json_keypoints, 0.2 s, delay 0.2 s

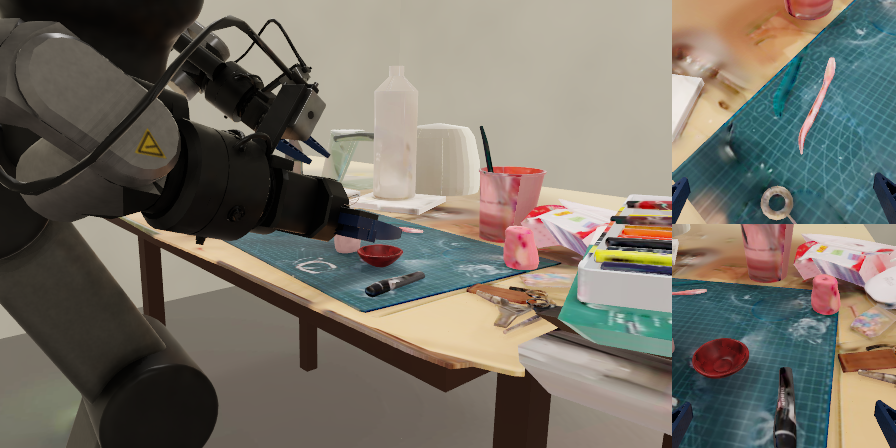R 183 -234 89, 92 24 -31, 25 -97 0, 101. L 365 171 118, 55 -62 -56, -75 -67 0, 100. Camera -142 -729 222, 51 83 -22, 85 -52 0
{"right": {"points": [72.7, -262.6, 126.4, 168.3, -175.9, 89.3, 198.3, -292.6, 89.7]}, "left": {"points": [299.1, 245.8, 184.4, 320.5, 131.3, 117.6, 410.4, 211.4, 117.7]}}

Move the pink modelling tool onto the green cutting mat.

{"done": true}
